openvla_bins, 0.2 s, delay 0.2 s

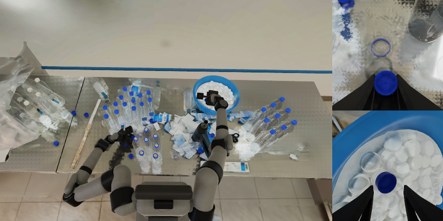R 294 -78 1364, -14 4 99, 14 -99 5, 39. L -224 183 1300, 66 13 74, 36 81 -47, 28. Camera 1229, 2 -51 -86

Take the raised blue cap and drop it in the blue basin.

123 121 109 129 126 129 113 125 125 121 128 128 128 54
